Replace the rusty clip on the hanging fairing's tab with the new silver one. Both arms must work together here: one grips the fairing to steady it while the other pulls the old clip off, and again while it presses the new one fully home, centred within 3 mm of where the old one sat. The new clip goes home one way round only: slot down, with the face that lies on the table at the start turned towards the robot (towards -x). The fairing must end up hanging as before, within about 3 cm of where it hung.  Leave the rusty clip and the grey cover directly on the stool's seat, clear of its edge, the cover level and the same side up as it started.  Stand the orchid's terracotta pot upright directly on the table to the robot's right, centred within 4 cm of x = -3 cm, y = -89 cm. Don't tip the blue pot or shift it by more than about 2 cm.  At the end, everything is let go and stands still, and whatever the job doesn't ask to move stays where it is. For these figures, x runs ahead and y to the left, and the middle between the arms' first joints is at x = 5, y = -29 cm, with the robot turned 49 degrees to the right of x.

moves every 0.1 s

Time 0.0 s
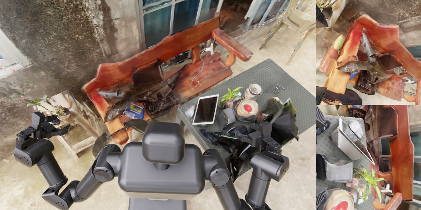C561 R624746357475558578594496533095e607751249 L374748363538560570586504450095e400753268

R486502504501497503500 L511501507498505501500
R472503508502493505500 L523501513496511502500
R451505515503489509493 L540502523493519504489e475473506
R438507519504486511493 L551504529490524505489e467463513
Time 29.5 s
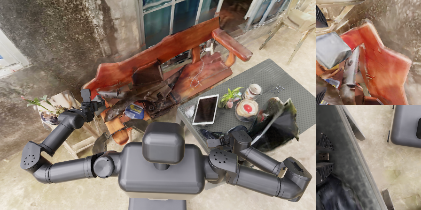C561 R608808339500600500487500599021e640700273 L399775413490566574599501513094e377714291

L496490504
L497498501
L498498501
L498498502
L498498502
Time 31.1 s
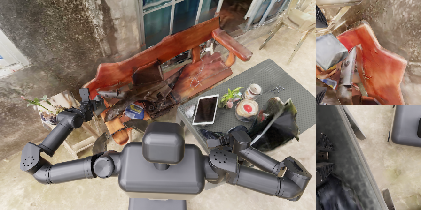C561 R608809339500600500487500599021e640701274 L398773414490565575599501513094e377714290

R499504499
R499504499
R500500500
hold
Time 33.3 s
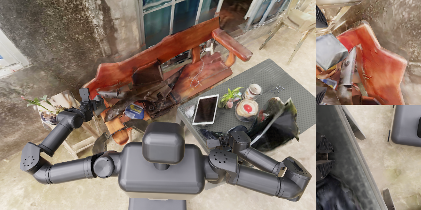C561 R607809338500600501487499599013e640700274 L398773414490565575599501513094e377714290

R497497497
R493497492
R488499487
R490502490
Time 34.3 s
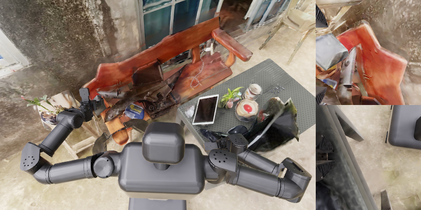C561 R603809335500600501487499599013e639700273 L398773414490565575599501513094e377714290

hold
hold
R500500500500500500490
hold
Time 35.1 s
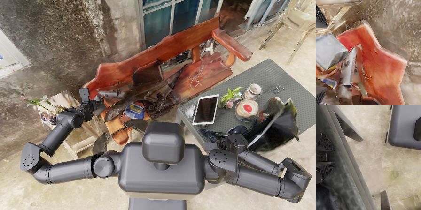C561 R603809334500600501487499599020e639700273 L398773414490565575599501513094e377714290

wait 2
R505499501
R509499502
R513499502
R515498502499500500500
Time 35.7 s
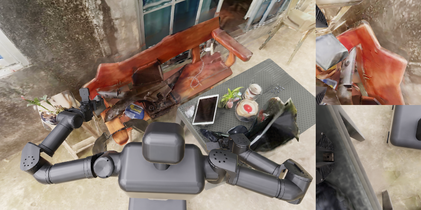C561 R607809335500600500487500599020e639699271 L398773414490565575599501513094e377714290

R511499502
R507500503
R502501501
hold
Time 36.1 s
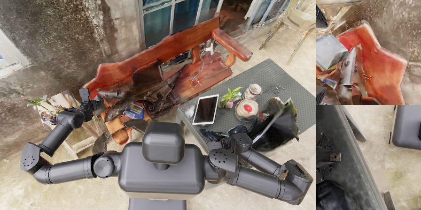C561 R610809335501600500487500599020e639699271 L398773414490565575599501513094e377714290

R499500500500500501481
R499500500500500501481
R500499500500500500488
R500499500500500500488
R500499500500500500488
R499500501
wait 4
R499493499 L510495497498507501494
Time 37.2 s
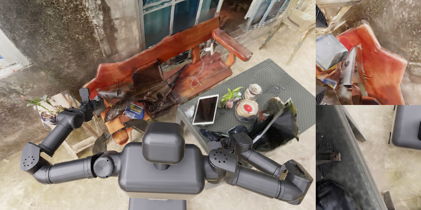C561 R609809335500600500487500599013e639699270 L399773414491566575599501510094e377714290

R498486499 L519491493496514501494
R495473501500499501490 L530480489494524502481
R492464501500498502490 L538475485492531504483
R485452504500496506490 L540470486493533505474
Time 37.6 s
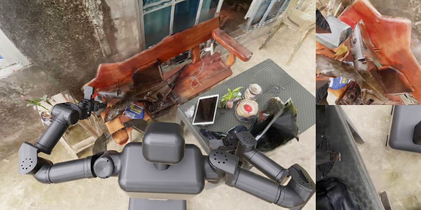C561 R606797334497600497485502599013e637696264 L413767407516574565596504472076e377711292

R479445504500494510490 L541472486493533504482
R477447510501497511490e494490488 L539476486494533506478
R475453513501501512490e498492497 L537479488497532507485
R471464518501507514490 L537485488500532508483
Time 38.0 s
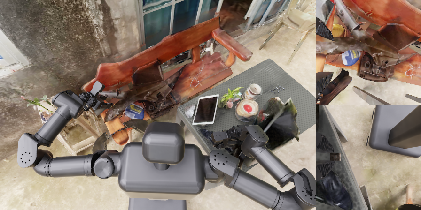C561 R595776337478597497485500599013e635695260 L429758400537581545570508429052e376706299

R467473525502513516490 L535489489502532509489
R463482530502517517490 L534493489504532509487
R461486532502519518490 L533495490505532510491
R460488531501520519490 L532499490506532510489
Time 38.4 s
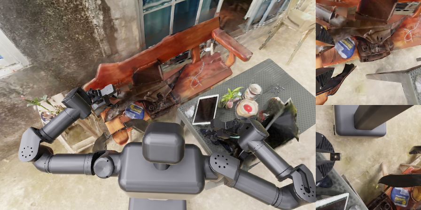C561 R578768350453588508512497599013e637699266 L443755396543584532528521406038e377704304

R461488532501520520490e506502519 L531500491508532510492
R461488532501520519490e505500519 L528502491509532510491
R464490531500521518490 L528502492510532510494
R462491530500518518490 L527503493511531510492
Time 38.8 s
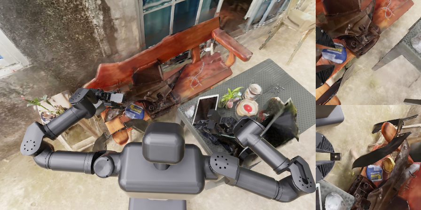C561 R561763364434570527542504591013e640701274 L455754393543587524478536410029e378702309

R462493529500514517490 L526504494511531510495
R459495527501508516490 L526504494511532510493
R458497525501504514490 L526503494511532510495
R456502522500499512490 L526504495510529509493
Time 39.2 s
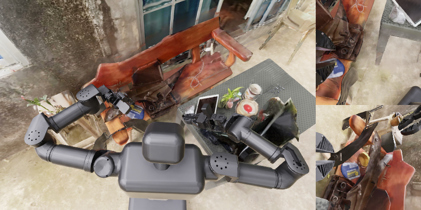C561 R543760375423554536549512586013e641704290 L466755390541589520434544438022e380699317

R455505521501494510490 L526504496510527509495
R455509519502488507490 L527508499507519506500
R454511518503483505490 L529511502503511503500
R452513517503477503490 L523512502501505502500
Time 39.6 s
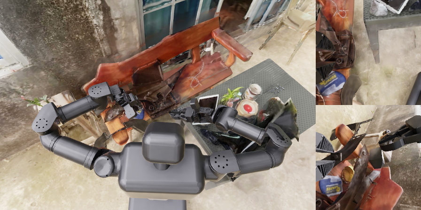C561 R523763382412544519527513595013e636709315 L477758390539590518419543460018e385695328

R452515516504474502490e468530563 L517510503
R452515518506473502490e459535559 L509506501
R451515518505474502490 L503503499
R451514519505474501490
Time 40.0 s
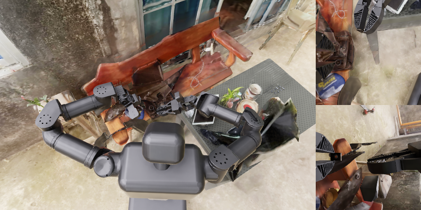C561 R502769387411542483484506599013e618720340 L481760390538591518418542461018e387694331

R451514519506473502490
R462512517505480501490e439523534
R472511514503486500490e450519521
R487505510501494501490
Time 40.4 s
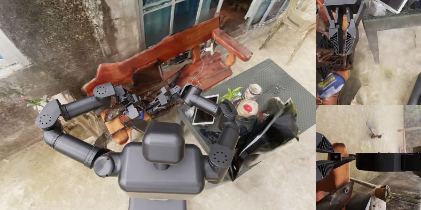C561 R487772391418542461457500590013e596727354 L481760390538591518418542461018e387694331

R496502506
R502502503
R501501502
R501501502
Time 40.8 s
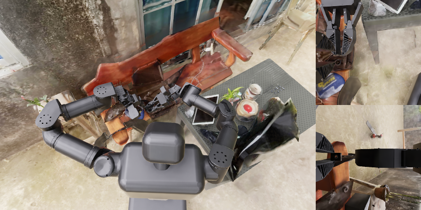C561 R487773392418542461457500590013e595728355 L481760390538591518418542461018e387694331

hold
hold
hold
L502505501
L505511502
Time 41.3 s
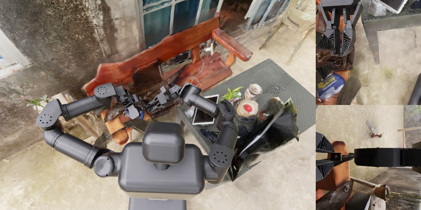C561 R487773393418542461457500590013e595728355 L482762390538590518418543461018e388695332

L506516503
L506518504
L505515503
L503511502
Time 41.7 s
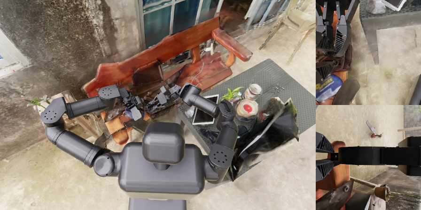C561 R487773393418542461457500590013e595728355 L484768391538591518418542461018e389695335

L501505502
L499501502
L499499502500499500482
L499499501500499500482
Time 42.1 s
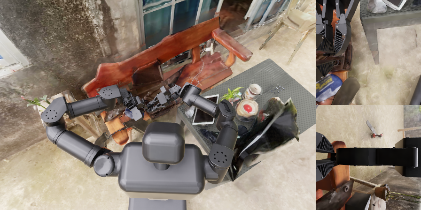C561 R487773392418542461457500590013e594728355 L485768392538590518418543461008e390695336

L500500500500500500489
L498501500
hold
hold
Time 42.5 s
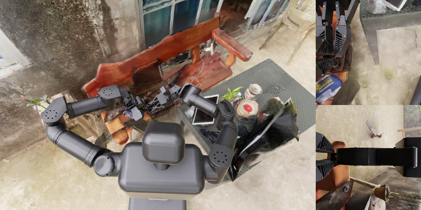C561 R487773392418542461457500590013e594728355 L485768392539590518418543461005e390695336

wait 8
R501500500500500500508
hold
hold
hold
hold
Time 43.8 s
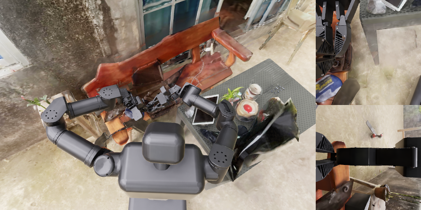C561 R487773392418542461457500590013e594728355 L485768392539590518418543461005e390696336

R501500500500500500514
R500500500500500500511 L498500500
R500500500500500500508 L487497494499497499496
L476494488498495499496
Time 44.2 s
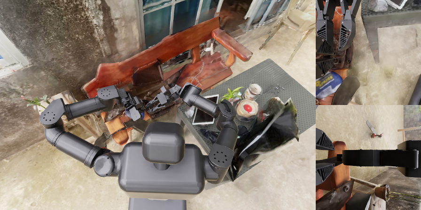C561 R487773393418542461457500590023e595728355 L480768390538591518419542458005e387697331

L460495481492481498496
L449495478487468497496
L449497477486464497496
L455499478487464497496
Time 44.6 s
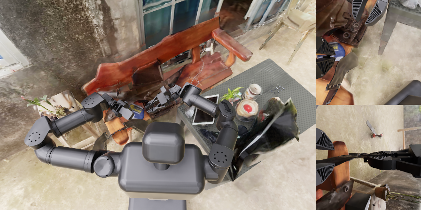C561 R487773392418542461457500590024e594728355 L459768382532593517449532420005e379702312

R497501499 L464505480488463499496
R494501498 L470509483488462501496
R485505493501498498500 L475511484489463502496
R477509489501496497500 L476512486489463503496
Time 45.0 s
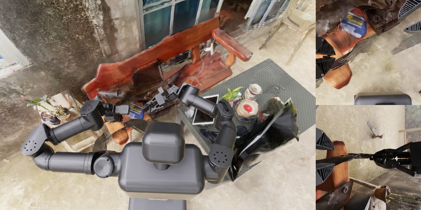C561 R483774391420544460455499589024e592728356 L445773374522597514503514401005e377704307

R472509487501495497500 L478513486489465504496
R474510489502496496500 L478513489490466505496
R474510489502497496500 L480518493492472506496
R474510489502496497500e478507502 L481525492492475506496
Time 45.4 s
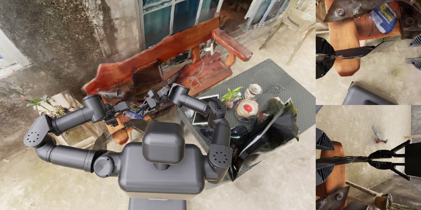C561 R471777386425549456449499586024e582728359 L438780370511599508544503410005e380700316

R474510488502496497500e476509501 L487534493492485507496
R473508488500497498500 L492540497494494507496
R474509489501497497500 L497534495495499505496
R475511488501496497500 L498525495496500504496
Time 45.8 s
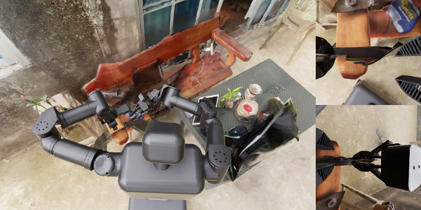C561 R460781381429552453444500583024e572731360 L435794368502600502552501415005e383700325

R480508491501497497500 L500513499e505495511
R485506494501498498500 L500504499e503492505
R493504498 L499499501
R499503499
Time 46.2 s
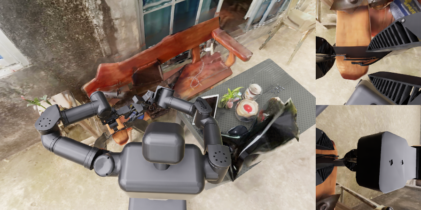C561 R454782378432554451442500581024e566731360 L435796368500600500552500415005e384699327

R501502501
R501502501
hold
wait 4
R496504498 L500502501
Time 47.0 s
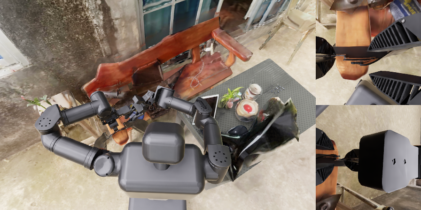C561 R454783378432554451442500582024e565731360 L435796368500600501552500415005e384699327

R492507495 L500505501
R490508493 L499509499
R491508494 L498513498
R495505496 L498512498
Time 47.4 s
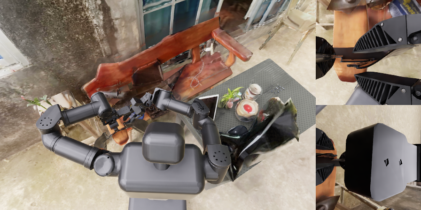C561 R451786376432554451442500582024e563732359 L435799369500600501552501415005e385700328

R498501498 L499509497e502496504
L499505498e502495503
L498501500
R499499500500499500477 L499501500
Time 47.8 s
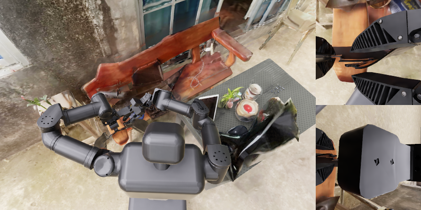C561 R451786376432554451442500581020e563733359 L435801368500600501552500415005e385699329

R499499500500499500477
R500499501500500500485
R501500501500500500495
R500500501500500500495
R500500501500500500495
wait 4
L499501501500499500496
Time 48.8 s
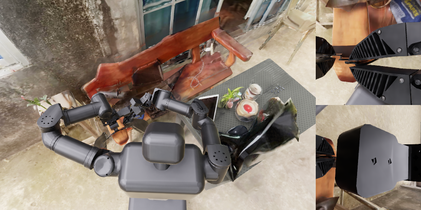C561 R451786376432554451441500581006e562733359 L435801368500600501552500415005e385699329

L498502502
L499502500
L499502500
L500502500
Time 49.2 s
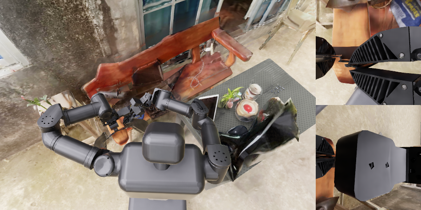C561 R451786376432554451441500581006e562733359 L434802369500600501553500415005e385699329

hold
L500501500e502496503
L500501500e502495503
L500500500
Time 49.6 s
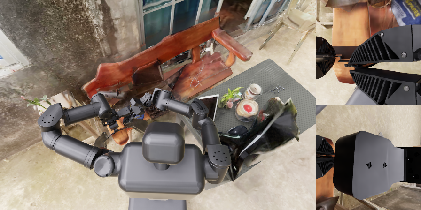C561 R451786376432554451441500581006e562733359 L434802368500600500553500415005e385698329

hold
L500501501
hold
hold
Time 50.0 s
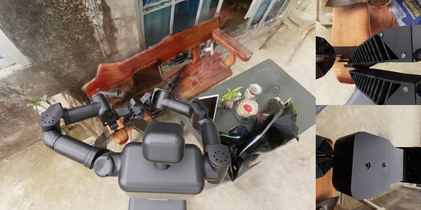C561 R451786376432554451441500581006e562733359 L434802369500600500553500415005e385698329

hold
L500501500
hold
Le502495503
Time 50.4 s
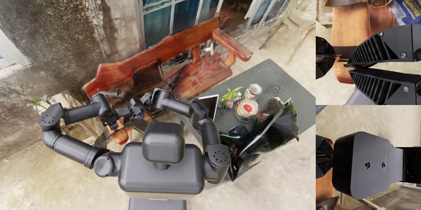C561 R451786376432554451441500581006e562733359 L434803369500600500553500415005e385698329

Le502495503
L499501500
L500500500
hold
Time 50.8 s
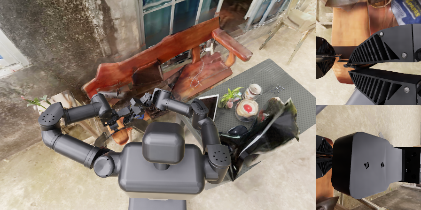C561 R451786376432554451441500581006e562733359 L434803369500600500553500415005e386697330

hold
hold
hold
hold
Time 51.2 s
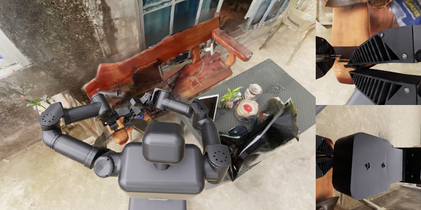C561 R451786376432554451441500581006e562733359 L434803369500600501553500415005e386697330

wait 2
L501497500
L501493500
L501494501
L501497501
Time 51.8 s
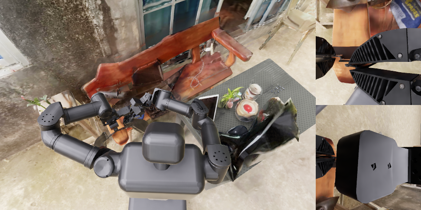C561 R451786376432554451441500581006e562733359 L434801369500600501553500415005e386696329

hold
hold
L500501500499501500496
L500502499
L499503500
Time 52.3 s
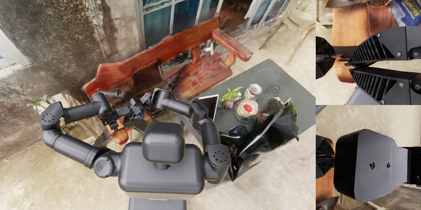C561 R451786376432554451441500581006e562733359 L435801369500600500552500415005e386696330

L499504500
L499503499
L500502499
L500502500
L499502500
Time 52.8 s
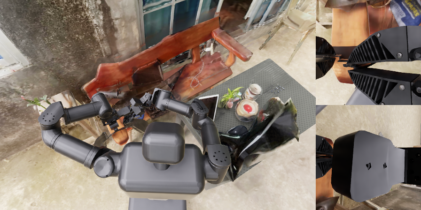C561 R451786376432554451441500581006e562733359 L434802369500600500552500415005e386696330

L499502499
L500502499e502495503
L500502499e502495503
L500501498
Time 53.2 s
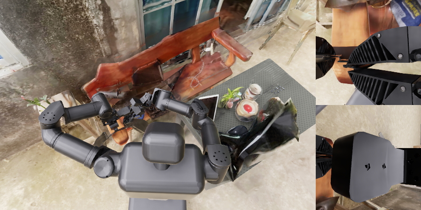C561 R451786376432554451441500581006e562733359 L434802369500600500552500415005e387695330

L500500499
hold
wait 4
L500500500
hold
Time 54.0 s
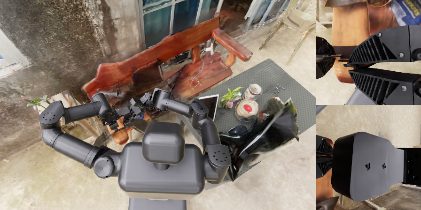C561 R451786376432554451441500581006e562733359 L434802369500600500552499415005e386695330

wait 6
L500497501
L500495502501501500496
L500496501
L500498500
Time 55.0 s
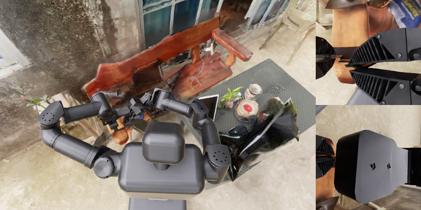C561 R451786376432554451441500581006e562733359 L434801369500600500552500414005e386694330

hold
hold
L500500499
L500502498500499501496
L500503499
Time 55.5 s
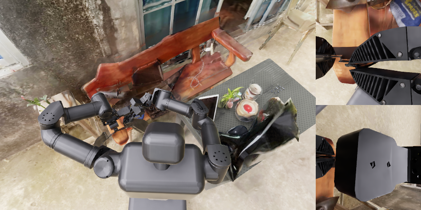C561 R451786376432554451441500581006e562733359 L434801369500600500552501415005e386694330

L500503499
L500502500
hold
L500502500
hold
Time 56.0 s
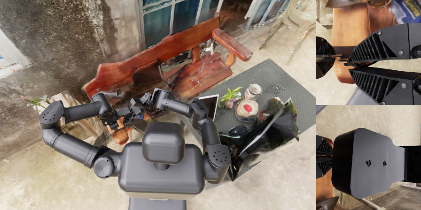C561 R451786376432554451441500581006e562733359 L434802369500600500552500415005e387695331

hold
L500501501
hold
L499501501
L500501500
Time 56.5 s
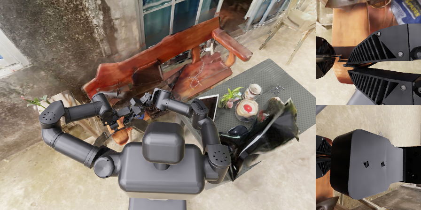C561 R451786376432554451441500581006e562733359 L434802369500600500552500415005e387695331

hold
hold
L500501500
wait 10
L500496500
L500493500500499499496
